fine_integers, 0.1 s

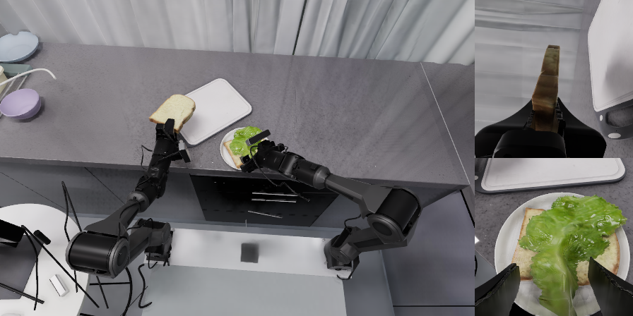R 270 1 54, 54 47 -70, 61 -79 -5, 71. L 315 266 138, 100 -4 0, 0 0 -100, 14. Camera -180 24 815, 49 3 -87, 7 -100 0
27016,136,5408,-25159,-8322,-10269,7099,31478,26568,13822,-11893,12399,-12356,1362

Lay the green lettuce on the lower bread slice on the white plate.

26910,-441,8705,-25150,-8263,-10390,7197,30499,22906,13729,-11314,13241,-13230,1234
